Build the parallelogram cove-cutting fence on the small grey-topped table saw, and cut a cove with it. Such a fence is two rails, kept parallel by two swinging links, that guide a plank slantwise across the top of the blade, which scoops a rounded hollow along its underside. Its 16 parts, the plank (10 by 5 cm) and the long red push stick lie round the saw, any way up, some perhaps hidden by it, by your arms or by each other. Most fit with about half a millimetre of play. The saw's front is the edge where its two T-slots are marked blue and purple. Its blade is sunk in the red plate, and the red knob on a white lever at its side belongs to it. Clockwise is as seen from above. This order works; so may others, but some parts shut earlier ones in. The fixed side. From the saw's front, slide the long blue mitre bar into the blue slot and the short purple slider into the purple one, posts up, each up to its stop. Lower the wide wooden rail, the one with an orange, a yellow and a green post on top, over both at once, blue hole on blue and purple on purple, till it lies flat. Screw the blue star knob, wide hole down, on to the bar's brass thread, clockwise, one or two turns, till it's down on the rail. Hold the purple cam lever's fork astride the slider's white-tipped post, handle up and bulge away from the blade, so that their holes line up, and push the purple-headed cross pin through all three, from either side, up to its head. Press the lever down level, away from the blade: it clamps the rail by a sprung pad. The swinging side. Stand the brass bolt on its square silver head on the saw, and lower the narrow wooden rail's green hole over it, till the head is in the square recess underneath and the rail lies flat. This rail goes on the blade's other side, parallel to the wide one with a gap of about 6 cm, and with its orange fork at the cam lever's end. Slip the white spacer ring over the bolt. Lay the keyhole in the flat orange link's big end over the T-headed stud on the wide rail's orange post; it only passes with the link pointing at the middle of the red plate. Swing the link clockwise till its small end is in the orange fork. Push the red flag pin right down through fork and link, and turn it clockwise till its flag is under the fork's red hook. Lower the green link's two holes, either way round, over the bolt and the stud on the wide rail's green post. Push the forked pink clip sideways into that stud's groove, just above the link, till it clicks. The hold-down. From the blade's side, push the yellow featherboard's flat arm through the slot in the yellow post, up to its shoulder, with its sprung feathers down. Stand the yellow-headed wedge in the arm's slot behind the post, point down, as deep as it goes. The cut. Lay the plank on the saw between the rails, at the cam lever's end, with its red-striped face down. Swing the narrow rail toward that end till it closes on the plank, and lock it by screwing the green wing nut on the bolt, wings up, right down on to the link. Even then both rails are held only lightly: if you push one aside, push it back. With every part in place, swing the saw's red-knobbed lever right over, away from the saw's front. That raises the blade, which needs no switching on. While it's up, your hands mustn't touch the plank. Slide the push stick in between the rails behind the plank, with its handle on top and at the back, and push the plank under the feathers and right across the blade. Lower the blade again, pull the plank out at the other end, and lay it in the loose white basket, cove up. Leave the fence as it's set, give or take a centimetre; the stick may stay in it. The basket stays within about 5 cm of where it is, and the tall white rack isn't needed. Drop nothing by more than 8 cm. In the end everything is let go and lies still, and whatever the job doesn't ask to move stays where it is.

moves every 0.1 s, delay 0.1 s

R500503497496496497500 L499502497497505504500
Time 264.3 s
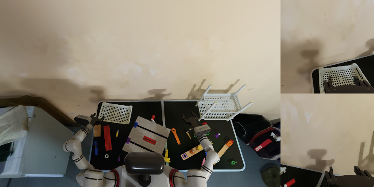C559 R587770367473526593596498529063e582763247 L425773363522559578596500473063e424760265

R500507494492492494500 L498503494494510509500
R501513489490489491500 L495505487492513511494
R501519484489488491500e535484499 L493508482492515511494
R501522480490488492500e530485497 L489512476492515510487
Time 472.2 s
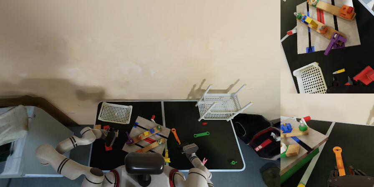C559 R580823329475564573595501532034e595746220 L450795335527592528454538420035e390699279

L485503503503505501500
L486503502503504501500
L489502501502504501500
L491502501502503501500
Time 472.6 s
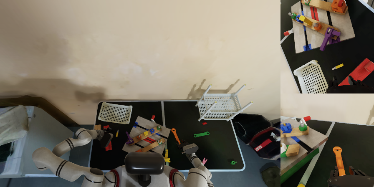C559 R580823329475564573595501532034e595746220 L445796335528591530447541425035e388698275

L493501502502502500500
L493501501503505501500
L493501501504507501500
L493501501504507501500
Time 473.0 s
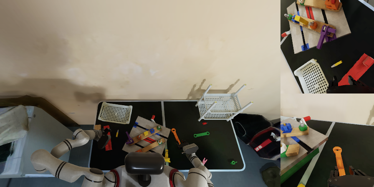C559 R580823329475564573595501532034e595746220 L442796336529590531442543431035e387698273

L494501501503504501500
L498500501
hold
hold
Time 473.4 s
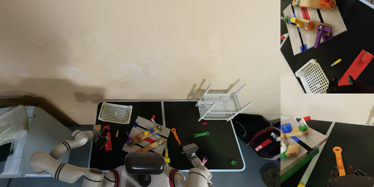C559 R580823329475564573595501532034e595746221 L440797336530590533438544435035e387698271

hold
R498505505
R496510510
R496507508
R496505507
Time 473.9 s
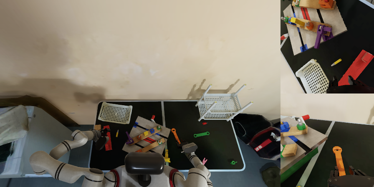C559 R580825331476564573595500532034e595748223 L440796336530590533438544436035e387698271

R497506507
R496506507
R497504505
R497503504
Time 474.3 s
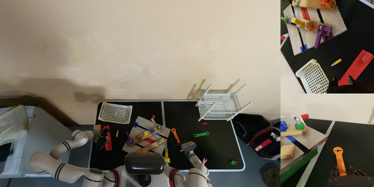C559 R579827334476564573595500531034e594750225 L440796336530590533438544436035e387698271

R497504505
R497505505
R497505506
R498503503501499500466
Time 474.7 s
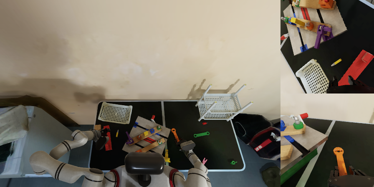C559 R578829335476564573595500531034e594751227 L440796336530590533438544436035e387698271

R498500501501499500466
R499500499500500500478
R500500499500500500479
R500500499500500500479
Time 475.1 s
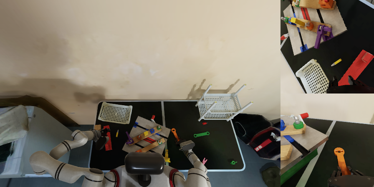C559 R577829336475564573595500532021e594751228 L440796336530590533438544436035e387698271

R500500499499500500479
hold
hold
hold
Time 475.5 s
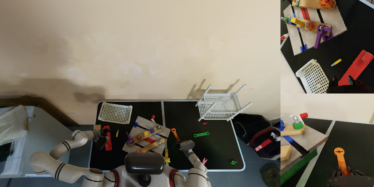C559 R578829336476564573595500532021e594751228 L440796336530590533438544436035e387698271

hold
R499489499
R499478500
R500472504499496498490
R498472508498492496490
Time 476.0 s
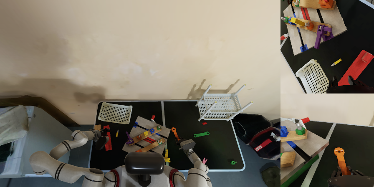C559 R577823337474564572595501532021e596750227 L440796336530590533438544436035e387698271

R494471515498490495490
R491472517498490496490
R489474519498491496490
R488475520498491496490
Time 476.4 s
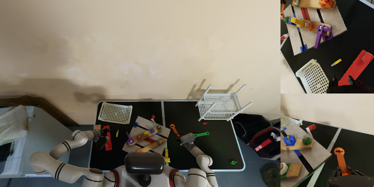C559 R574812342469568567590499543021e603748234 L440796336530590533438544436035e387698271

R485475521498490496490
R484476521498491497490
R482477521499491497490
R481477520499491497490
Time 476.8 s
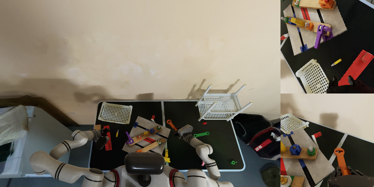C559 R568803350465572560584497554021e610747248 L440796336530590533438544436035e387698271

R479477520499491498490
R479478521499491498490
R479480520498491498490 L503499501496496496500
R477480519498491498490 L505497501493492491500
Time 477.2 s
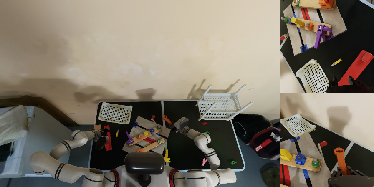C559 R559795357460574554577495564021e613743264 L440796336530590532439544435035e387698271

R475481518499491498490 L512492505491490489500
R474482517499490499490 L518489505489489489500
R473482516498490499490 L526485509490490490506
R472482515498490499490 L528484509490490491506
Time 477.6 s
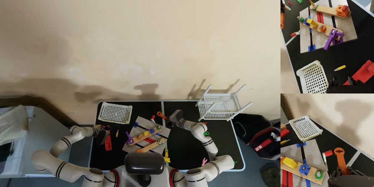C559 R549788364455576546568495573021e612738281 L446793338539588526455543421035e388700274

R469483512499489499490 L529484510490491491507
R469485511499489499490 L529484510491492492500
R467487508499488499490 L530485510491493493505
R465488505499487500490 L531486509491493493500
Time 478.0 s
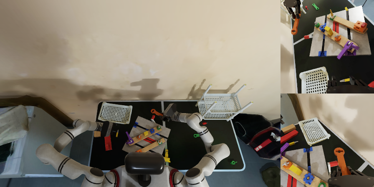C559 R538782369450578538556495583021e607732294 L457787342547586520472536411043e391701282

R463491499498486500490 L531487509490493493505e512510521
R463493497498486500490 L531488508490493493500e514511521
R464497491498485501490 L533490508490493493500
R465500486498484501490 L533492508489493493500
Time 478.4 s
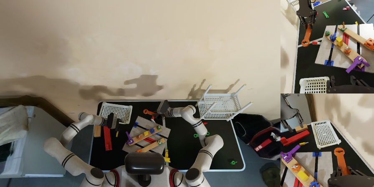C559 R524779368445579526539497592021e599727304 L469782346554583514486525404048e396704291

R469506480498483501490 L533496507488492493500
R473508479499484502490 L531500506488492493500
R484507485498491502490 L520501502492496495500
R489507486498492502490 L514505500493497497500
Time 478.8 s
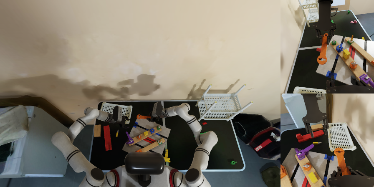C559 R514781361440579512518498598021e593727308 L480780350560579508498511401048e402708299

R491509486499491502490 L512508500493496497500
R491509485499492502490 L512508500494496497500
R493507487499493501490 L510507500495497498500
R496505492499496501490 L506504501497499499500
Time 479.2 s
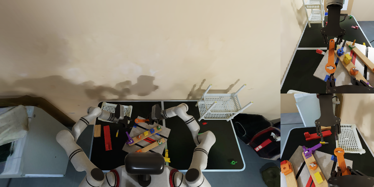C559 R511784356437578505506499600021e591729308 L485783350563577504504502400048e406711301

R498505494499497501490 L505504500
R498505495500497501490 L504505500
R499506494499496501490 L504506500
R499506494499496501490 L504505501
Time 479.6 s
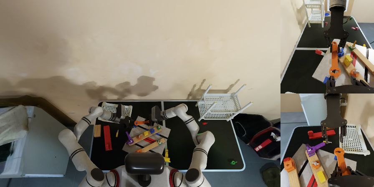C559 R510785354437578502502499600021e590730308 L487784350564577503504500400048e407712302

R498506494499497501490 L504505500
R497505494500496502490 L504506500e503508500
R498504495 L503505500e502507500
R499502497 L501502500
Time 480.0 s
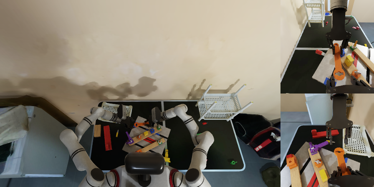C559 R510788352436577498495499600021e589731308 L489786350564577503504501400048e408714303

hold
hold
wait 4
L505506499500499499500
L510511499
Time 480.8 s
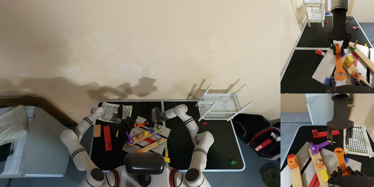C559 R510788351435576497495500600021e589731308 L489787350564577503505501400048e409715303

L507510498
L506508499
L506508501
L506509500
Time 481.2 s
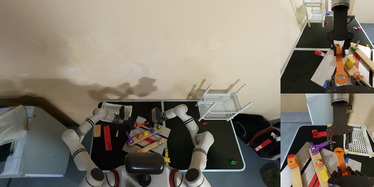C559 R510788351435576497495500600021e589731308 L492790350565576504505500400048e410717303

L504506501
L503505501
L503505501
L504506500
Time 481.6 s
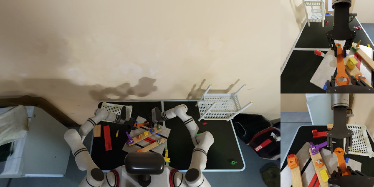C559 R510788351435576497495500600021e589731308 L494792350565576503505500400048e411718304

L504507500
L503505500
L500503500500500500460
L499501501500500500460
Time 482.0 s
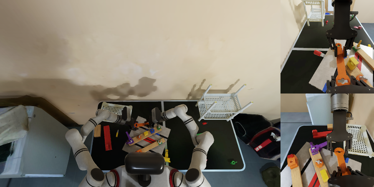C559 R510788351435576497495500600021e589731308 L495794350565576503505500400042e413720304

L499501500499499500464
L499501500499499500465
L499501500500499500465
hold
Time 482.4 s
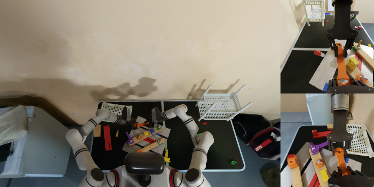C559 R510788351435576497495500600021e589731308 L495794350565576503505500400037e413720305

hold
hold
hold
R500500501500500500514
R500500501500500500512
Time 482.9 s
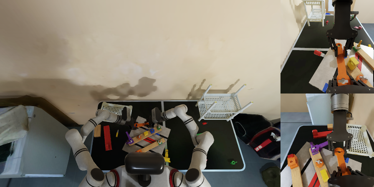C559 R510788351435576497495500600021e589731308 L495794350565576504505500400037e412720304

R500500500500500500509
hold
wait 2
R505495500
R510489500
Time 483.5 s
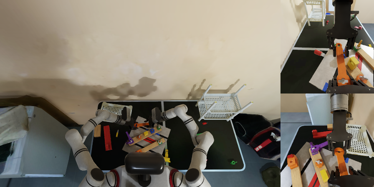C559 R510788351435576497495500600031e590731308 L495794350565576504506500400037e412720304

R515485501
R517483500
R515485500
R512488500
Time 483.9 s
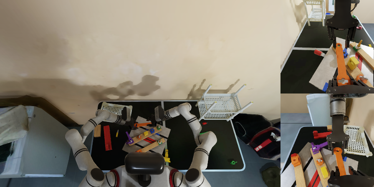C559 R515782352435576497495500600031e592728308 L495794350565576504506500400037e412720304

R507495499
R503498499
hold
hold
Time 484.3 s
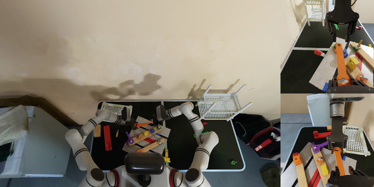C559 R517779352435576497495500600031e594726308 L495794350565576504506500400037e412719304

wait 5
R508492500499501499500 L502498492500504503490
R515484500499502498500 L504497484501509506490
R524484501500505497500 L508495476501510507490
R529488499501508495500 L508496473501508506490
R535496498500509494500 L508498471501508505490
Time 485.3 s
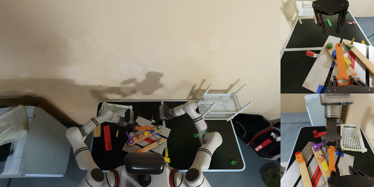C559 R524774351438578500501501600031e598724306 L497793343559581498496500400037e414716306

R536501498500508495500 L507500472501507505490
R536505497500507496500 L506508476501509505490
R535507495500507496500 L505515481501510506490
R534509495500507496500 L504519488500506504490
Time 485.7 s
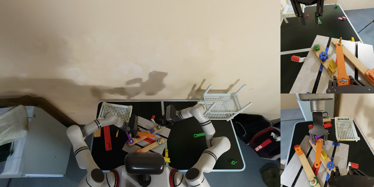C559 R537774350443582506511501599031e607722300 L500795332552585492484501401037e415714308

R534511496500506497500 L503518496e506516500
R534512496500506497500 L500511500e502513498
R533512496500506497500 L501504499
R532512496501506497500
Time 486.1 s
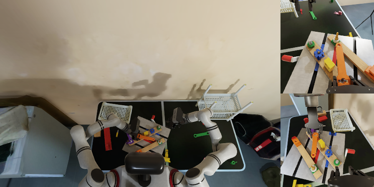C559 R551779348447584510520500598031e613723293 L500801331549586490480500402037e417717308

R532513496501506497500
R532514496501506497500
R532514496500507497500
R532514496500507498500
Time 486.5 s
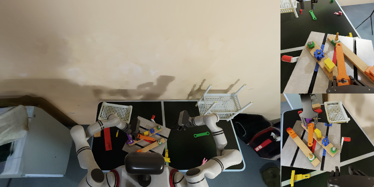C559 R563784346452586515528499596031e618724285 L501801330550586490480500402037e417717308

R531515496501507498500
R532516496501507497500
R529515495501507497500
R519509498501505498500
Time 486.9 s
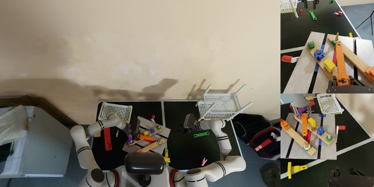C559 R575790345456588520536497593031e621726277 L501801330550586490480500402037e417717308

R515508498500504498500
R515507499501504498500
R516507498501505498500e500507490
R513506499501504499500e499507492
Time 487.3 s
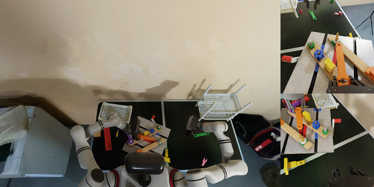C559 R582793344460589523542495591031e622726273 L501801331550586490480500402037e417717309

R507506499500503499500
R506505499500504499500
R505503500501504499500
R506504499501504498500
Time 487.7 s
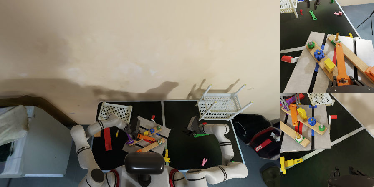C559 R586795343463589526547494588031e622728270 L501801331550586490480500402037e417717309

R506504500501505498500
R506504500501505499500
R505503501501503499500
R502501501
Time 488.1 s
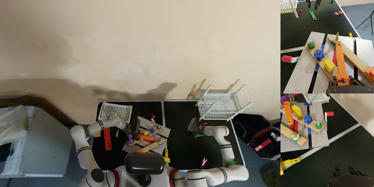C559 R588796343466590529552492585031e622729267 L501801331550586490480500402037e417717309

hold
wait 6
L500502500
L500504500
L500506500
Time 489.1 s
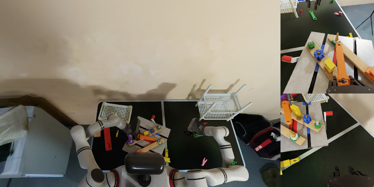C559 R588797343467590529552492585031e622729267 L501801331550586490480500402037e418718309

L499507499
L499507499
L499507500
L500506500
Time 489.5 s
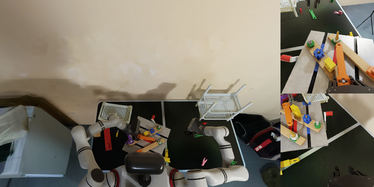C559 R588797343467590529552492585031e622729267 L501803331550586490480500402037e418719308

L500506499
L500506499
L500506500
L500506500
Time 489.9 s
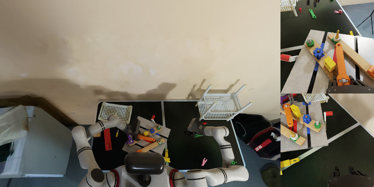C559 R588797343467590529552492585031e622729267 L501805331550586490480500402037e418720308

L500505499
L500504499
hold
hold
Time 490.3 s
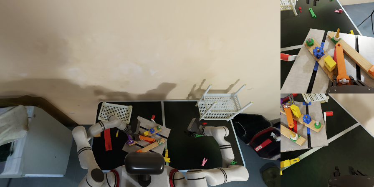C559 R588797343467590529552492585031e622729267 L501806331550586490480500402037e419721308

hold
L500500499500507500490
L500500499500514500490
L500500499499517500490
L500500499499517500490
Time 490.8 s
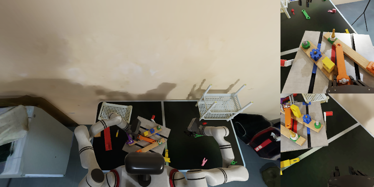C559 R588797343467590529552492585031e622729267 L501806330548586484467501406037e422721310

L500500499500516501490
L500500499500515501490
L501500499500509500490
hold
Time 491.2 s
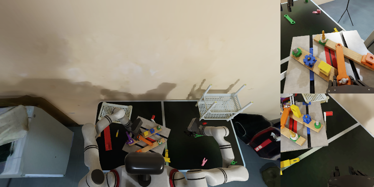C559 R588797343467590529552492585031e622729267 L501806330543586474447501415037e431721313

hold
hold
L500500500500500500514
L500500500500500500507
L500500500500500500506
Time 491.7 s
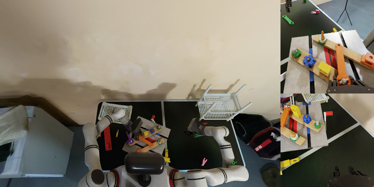C559 R588797343467590529552492585031e622729267 L501806330543586473446501416041e432721314

hold
hold
hold
L496493503
L493485505
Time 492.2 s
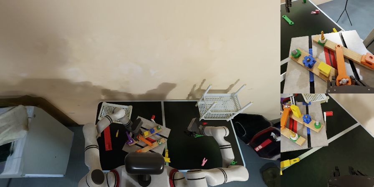C559 R588797343467590529552492585031e622729267 L501806330543586473446501416044e432721314

L492482506
L493484504
L495491502
L498496501
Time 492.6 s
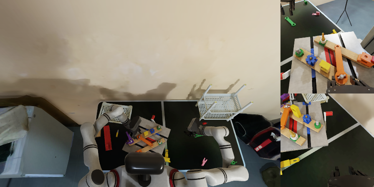C559 R588797343467590529552492585031e622729267 L498800332543586473446501416044e430718314

hold
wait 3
L500489500501500502500
L501478499502500504500
L505471497504501506500
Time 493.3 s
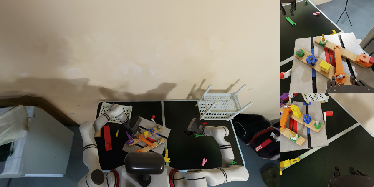C559 R588797343467590529552492585031e622729267 L498797332542587474447500415044e430715315

L509469495506501508500
L516476490508501510492
L520484486508501512492
L523500485508502512493
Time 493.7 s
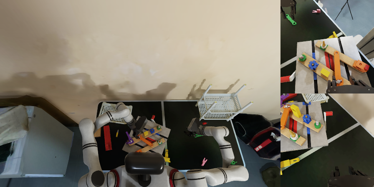C559 R588797343467590529552492585031e622729267 L503786329530593481448499414040e433705317

L522513486508502511500
L513513490505502507500e525503502
L508514494504502505500e517508501
L504517496503501505500
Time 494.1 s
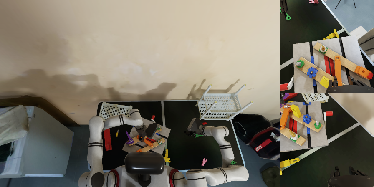C559 R588797343467590529552492585031e622729267 L510790325517598489447500415035e445702319

L504518495502501504500
L504514497502500503500
L503509498
L502507499
